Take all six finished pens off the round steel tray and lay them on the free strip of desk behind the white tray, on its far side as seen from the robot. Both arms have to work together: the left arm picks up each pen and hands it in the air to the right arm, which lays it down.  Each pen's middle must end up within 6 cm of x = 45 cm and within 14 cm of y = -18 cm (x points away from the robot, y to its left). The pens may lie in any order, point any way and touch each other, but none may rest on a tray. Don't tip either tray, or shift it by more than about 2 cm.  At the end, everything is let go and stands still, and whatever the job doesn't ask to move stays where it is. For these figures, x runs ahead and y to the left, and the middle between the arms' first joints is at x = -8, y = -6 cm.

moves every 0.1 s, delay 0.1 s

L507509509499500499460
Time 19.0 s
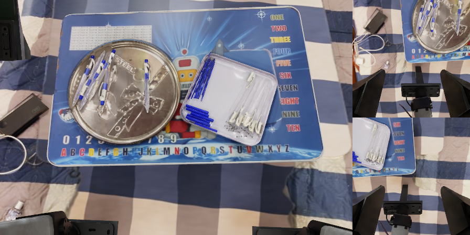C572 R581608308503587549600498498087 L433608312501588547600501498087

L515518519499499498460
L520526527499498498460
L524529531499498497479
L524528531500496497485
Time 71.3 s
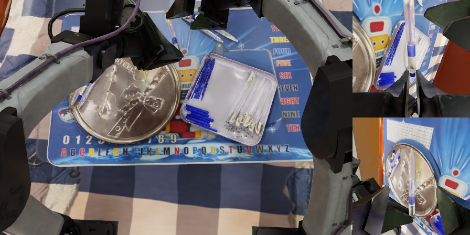C572 R500653357428563530568572515073 L502657337566563542561423518010

R499496501500500503500 L499499509503498500491
R499495501500500503500 L498499508503498500491
R499495501500499503500 L498499509503498500491
R499495501500499503500 L498499509503498500491
R499495501500499503500 L498499509503498500491
R499495501500500503500 L498499509503498500491
R499494501500500504500 L498499509503498500491
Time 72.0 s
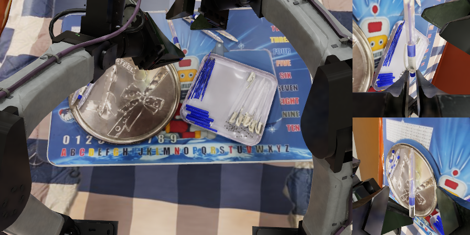C572 R500653357428563530568572514073 L502656338566562542561423519010

R499494501500499504500 L497499508503498500491
R499495501501499503500 L497499506503498501491
R499494501501499503500 L497499505
R499494501500499503500 L496500504
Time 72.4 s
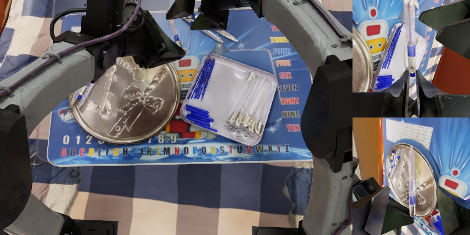C572 R500653357428563530568572514073 L502656339566561544560422517010

R499494501500499503500 L496501503
R499494501500499503500 L496501503
R499494501500499503500 L496501503
R499494501501499504500 L496501503
R499494501501499503500 L496501503
R498494501501500503500 L496501503
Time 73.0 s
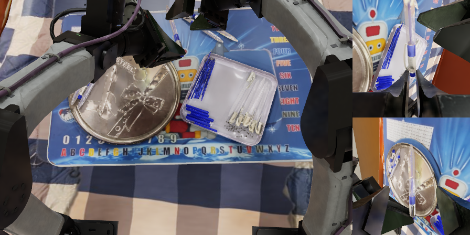C572 R499653356427562529568572514073 L502656339566561544560422517010

R498495501 L496501503
R498495501 L496501503
R499495501 L497501502
R499495500 L498501501
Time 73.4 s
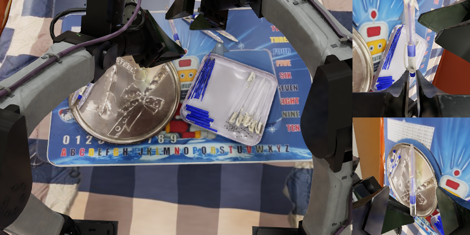C572 R499653357427562529567572514073 L502656339566561544561422517010

R499495500
R499496500
R499496500
R499496500
R494501499500499502495
R491505498500499502495
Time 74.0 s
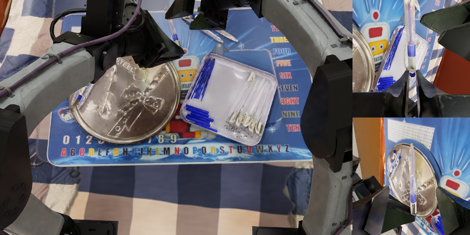C572 R499653357427562530567573515072 L502657339565561545561423518010

R489509497500500502490
R488513496499500501490
R487513495499499501490
R488510498500500500490
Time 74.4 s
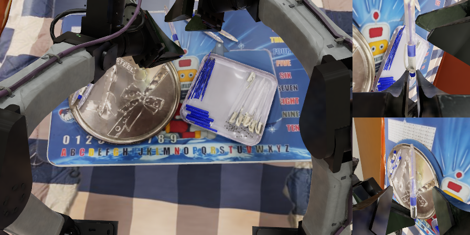C572 R497655356426561529566573514058 L502657339565561545561423518010

R491510499500500500490
R492511499500501500490
R493513498500501500490
R494512498499501499490
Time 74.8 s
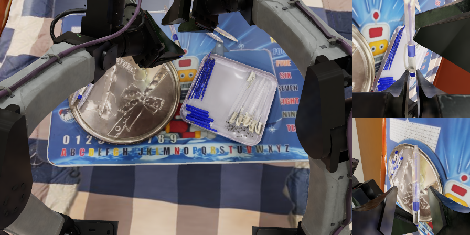C572 R494656355425560529565574515044 L502657339565561545561423518010

R496508500500501499490
R497505501500501499490
R499504502501501499490
R499504502501501499490
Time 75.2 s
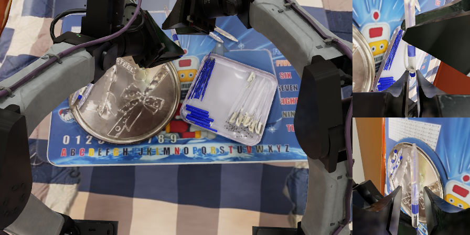C572 R494657355425560528565574515030 L502657339565561545561423518010

R499504502501501499490
R499504502501501499490
R499504501500501499490
R499504501500501499490
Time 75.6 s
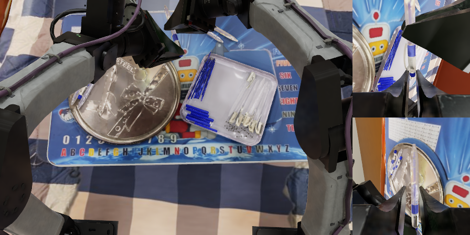C572 R494658355426561529566574514016 L501657339565562545561423518010

R498503500500501499492
R498501500500500500494 L501498499
R498500500501500500495 L501498499
R498500500500500500495 L501498499
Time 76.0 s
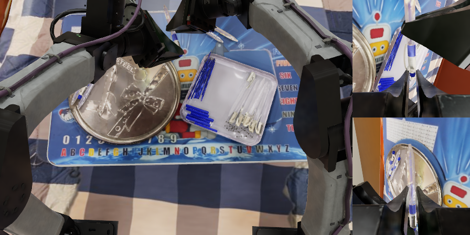C572 R494658355426561529566573514010 L501657340564562545561423518010

R498501500500500500495 L501498499
R498500500500500500505 L501498499
R498500499 L501498499
R498500500 L501498499
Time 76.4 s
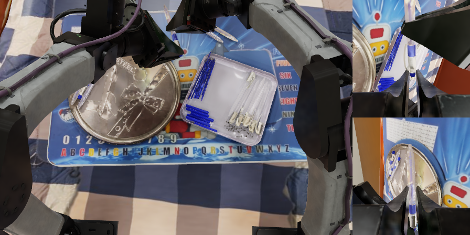C572 R494658355426561529566573514010 L501657340564562545561423518010

R498500500 L501498499
R498501500 L501498499
R498500500 L500498499
R498500500 L501498499
R498500500
R497500500 L501498499
R498500500
R498500500
R498500500 L501498499
R498500500 L501498499500501499516
R498500500 L501498499500501499516
R498500500 L501498499500501499514
hold
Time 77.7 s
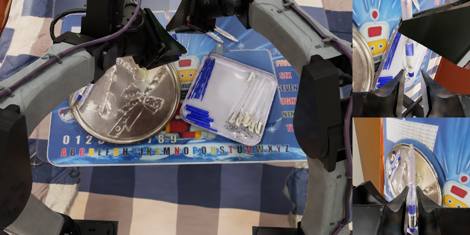C572 R494658355426561529566574514010 L502656339566561544560422517025

L498501502
L498501503
L498501502
R510501504503497497500 L485496498503499505500
R520502508505494494500 L471492493505500508500
R525503509506493493500 L463491490506501510500
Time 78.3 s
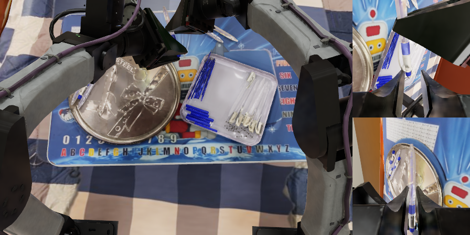C572 R493659356426561528567572517010 L501654338566560545561422514025

R532504507507489489500 L456501491507502516500
R539506506508486485500 L455515491507504521500
R542507505509483482500 L455527490506506525500
R543510502509482480500 L453532492506506528500
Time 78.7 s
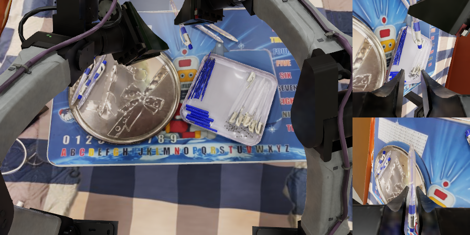C572 R501658362429565528570563533010 L489651337560562550570429503025

R544513498508481478500 L452531493507507529500
R546515497507481478500 L451529494507507530500
R547515497507481477500 L450527493507508530500
R548514497507482477500 L449525492506509530500
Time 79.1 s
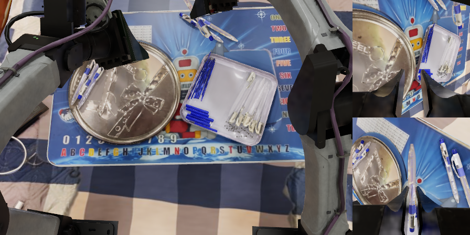C572 R510660366436572526572545553010 L478656336549570552585448490025

R549514497507482477500 L449524490504510531500
R548514497507482477500 L449523489503510531500
R547517498507481477500 L449523487502511531500
R545520499507481477500 L448522485500511531500
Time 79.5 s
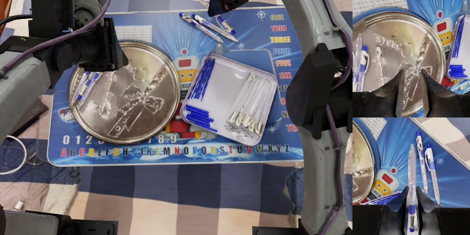C572 R520662369446580526568523569010 L466660335537576553593471477025

R540526499507481477500 L447525482497512531500
R535529499507482478500 L449526480494512530500
R527524497505487483500 L459523481493508524500
R520527497502491488500 L468524481491506519500
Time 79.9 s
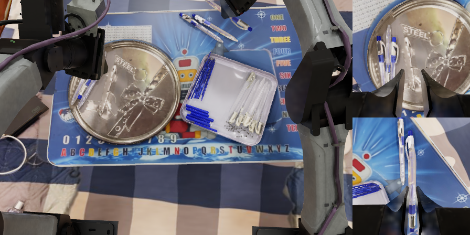C572 R528670370456587525558506581010 L455664333525582551594493466025

R513522501502495492500 L474524481490503515500
R509517504503497495500 L476526481489502513500
R508518503502498496500 L478526481488501511500
R508519501500499496500 L480526482488500510500
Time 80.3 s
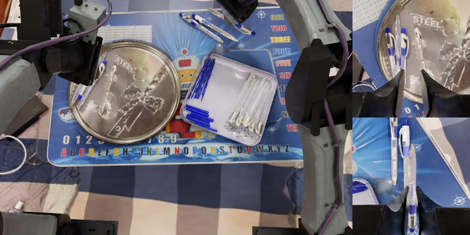C572 R529675371459588525555502583010 L451665331520585549592500462025

R507516500500499497500 L482526482488499509500
R507516500499499497500 L483527483487499509500
R508518498498499497500 L483528482487499509500
R508518497498499497500 L483527482487499508500
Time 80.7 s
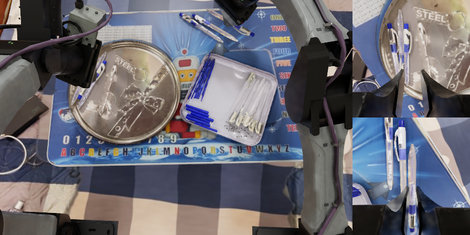C572 R529678372459587526555501583010 L450667330518587546592502460025

R507518497498499497500 L483526483488499508500
R507514496498499497500 L484523484489498507500
R508512496498500497500 L485523484489498507500
R509510495498500497500 L486522484489498506500
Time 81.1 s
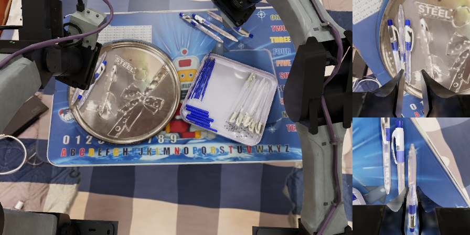C572 R529680373459587527555500583010 L449668330517588545591503460025

R509510494498500496500 L487521484489498506500
R508508494498500496500 L487521484489498506500
R508507495498500497500 L488521485490498506500
R508505495498500497500 L488520485490498506500
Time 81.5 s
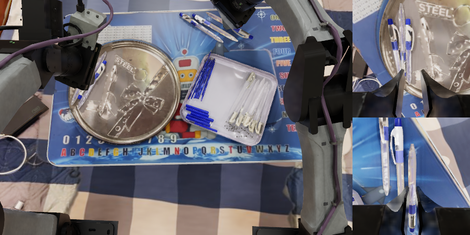C572 R529681373459587527555500583010 L449669329516588545591503460025

R508505495498499497500 L488520485490498506500
R508505494498499497500 L488520485490498506500
R508505494498499497500 L488520485490498506500
R508505494497500497500 L488520485490498506500
R508505494497500497500 L490518486491499505500
R508505494498500497500 L493511490494499503500
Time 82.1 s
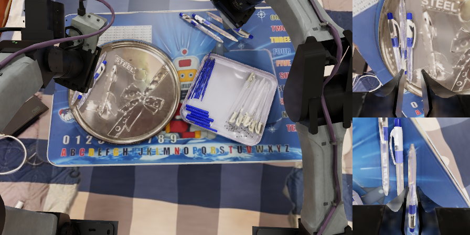C572 R529681373459587527555500583010 L447673327513591539592504460025

R507505494498500497500 L495504495497499501500
R508505494497500497500 L497501499
R508505494497500497500 L498501499
R508505494498500497500
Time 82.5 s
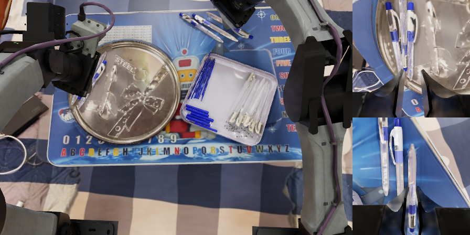C572 R529681373459587527555500583010 L446673326512592537592504461025

R508505494498500497500
R508505494498500497500
R508504494497500497500
R508504494498500497500
R507503495498499498500
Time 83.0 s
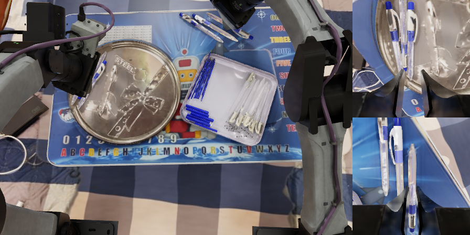C572 R530682373460587527555500583010 L446674325512592537592504461025

R506503494498499498500
R506502495498499498500
R505502495498499498500
R506502495498500498500
R505499496499500498514
